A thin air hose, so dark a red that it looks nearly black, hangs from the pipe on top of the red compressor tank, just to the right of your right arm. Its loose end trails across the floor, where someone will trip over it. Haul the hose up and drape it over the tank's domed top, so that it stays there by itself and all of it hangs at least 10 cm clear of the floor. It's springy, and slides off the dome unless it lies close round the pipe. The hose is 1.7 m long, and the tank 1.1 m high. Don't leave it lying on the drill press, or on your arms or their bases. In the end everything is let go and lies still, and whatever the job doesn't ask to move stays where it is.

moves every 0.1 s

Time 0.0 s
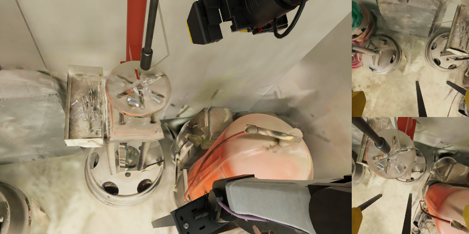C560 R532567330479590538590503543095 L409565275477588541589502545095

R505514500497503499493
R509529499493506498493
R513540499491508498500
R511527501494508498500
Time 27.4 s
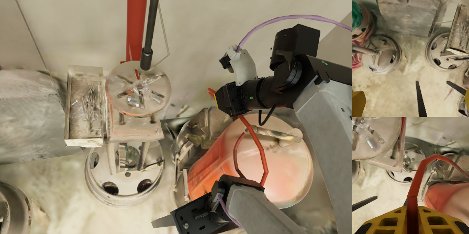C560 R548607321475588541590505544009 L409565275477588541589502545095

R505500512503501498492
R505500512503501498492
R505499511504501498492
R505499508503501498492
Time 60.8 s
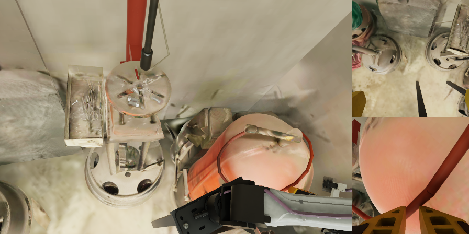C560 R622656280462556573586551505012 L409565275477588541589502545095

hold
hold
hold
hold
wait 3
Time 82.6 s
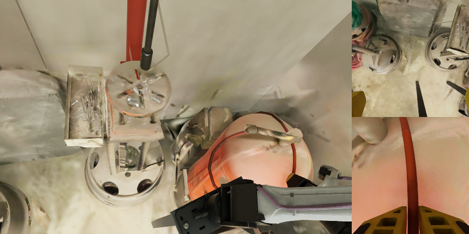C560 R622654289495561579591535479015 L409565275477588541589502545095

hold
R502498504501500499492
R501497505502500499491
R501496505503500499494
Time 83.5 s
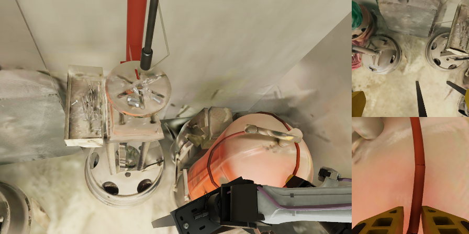C560 R623654289496561579591534478019 L409565275477588541589502545095

R500497503501500500506
hold
hold
hold
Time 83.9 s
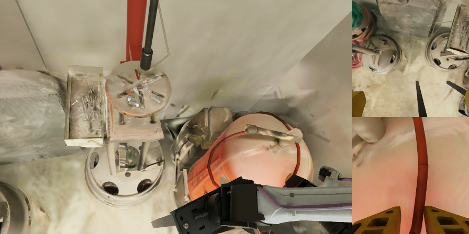C560 R623654289496561579591534478022 L409565275477588541589502545095

R501484496500500499509
R501469492500500499509
R501454489498501497500
R502444486497502494500
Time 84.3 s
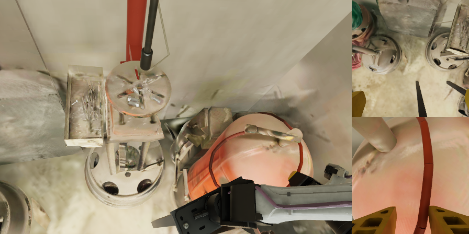C560 R622645289497561579592533478030 L409565275477588541589502545095

R500440486495505491500
R496441486493508489500
R491442489491510488500
R491442491489513487500
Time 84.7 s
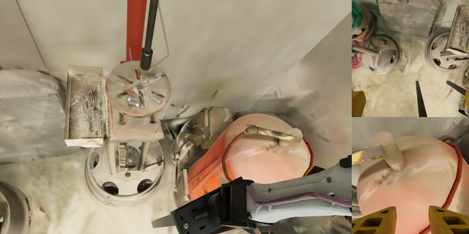C560 R621626288511565575595516472030 L409565275477588541589502545095

R490443495486514490500
R487445498485515494500
R480447504482516502500
R476449505480518508500
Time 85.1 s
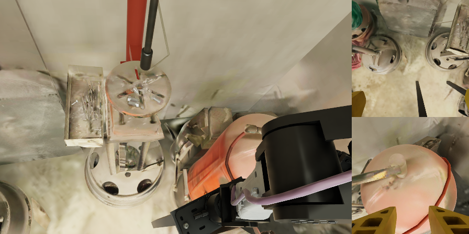C560 R615607292524573564593503463030 L409565275477588541589502545095

R475447506478520512500
R474445505477522513500
R471447503476524514500
R469449501475525514500
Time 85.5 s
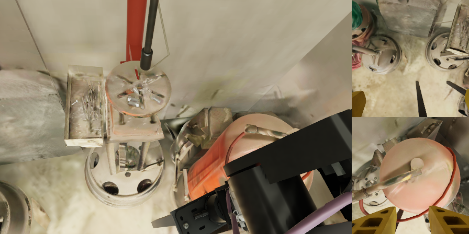C560 R605588301520586547589503455030 L409565275477588541589502545095

R481467492481522510500
R493487484486519507500
R502501478490516504500
R506499484494511500500
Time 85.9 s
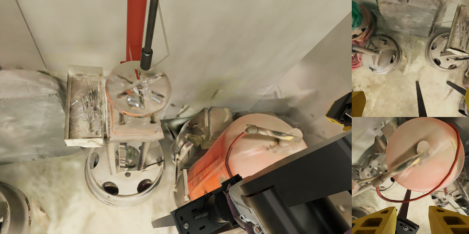C560 R599583300516593532583506444030 L409565275477588541589502545095

R509495490497507497500
R510493493499505495500
R509493496500503495500
R507493498500502496500
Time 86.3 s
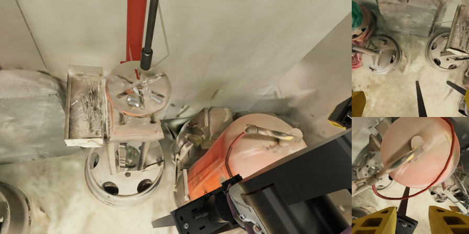C560 R601583298518594529580503440030 L409565275477588541589502545095

R505494500501501497500
R504496501
R502499501
hold
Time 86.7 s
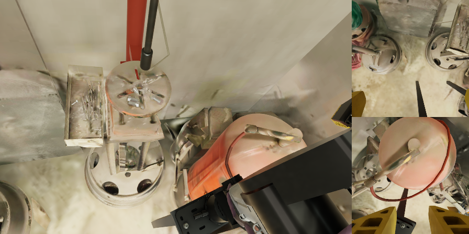C560 R602582298520594529579502439030 L409565275477588541589502545095

hold
hold
hold
hold
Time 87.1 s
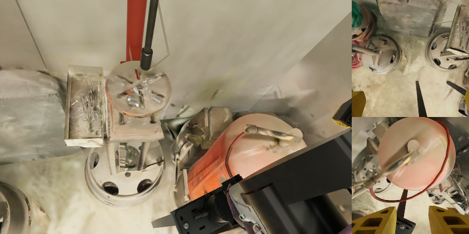C560 R602582298521593529579502439030 L409565275477588541589502545095

hold
R509511502501498502500
R519522504502496504500
R527533506503495507500
R521529508502494506500
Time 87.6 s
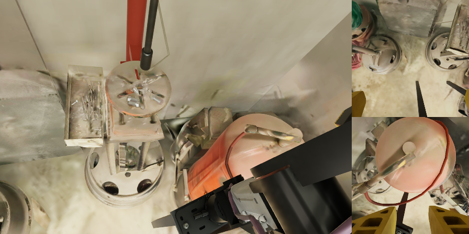C560 R608587298517594530578505438030 L409565275477588541589502545095

R521528509504492505500
R523527510505492504500
R527533509505492506500
R520528509504493506500
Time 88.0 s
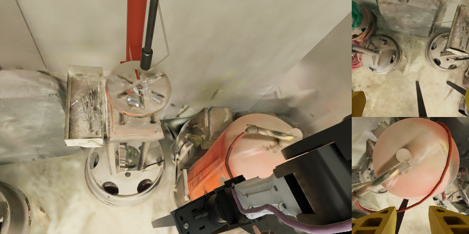C560 R616595299512593534580511441030 L409565275477588541589502545095

R519528509504492506500
R520528509505492505500
R525534509505492507500
R519526508504493505500
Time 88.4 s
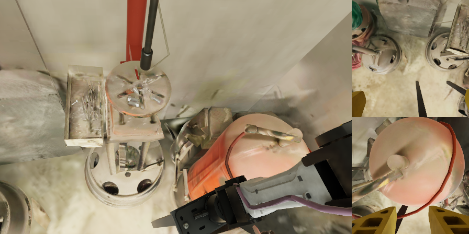C560 R623605300504593536582518445030 L409565275477588541589502545095

R521523510505493504500
R524520511506493504500
R529526511506493505500
R529533511505494507500
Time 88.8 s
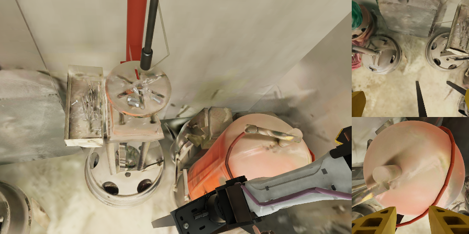C560 R632613302498592539583523449030 L409565275477588541589502545095

R526534512504495508500
R523529512504496507500
R523528513504497507500
R522530513503498508500
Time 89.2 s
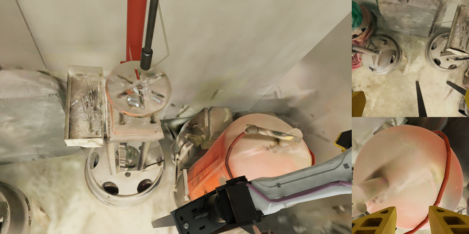C560 R642622305493591541582528451030 L409565275477588541589502545095

R518527512502499508500
R516530512501500509500
R516532514501501510500
R512527513501502510500
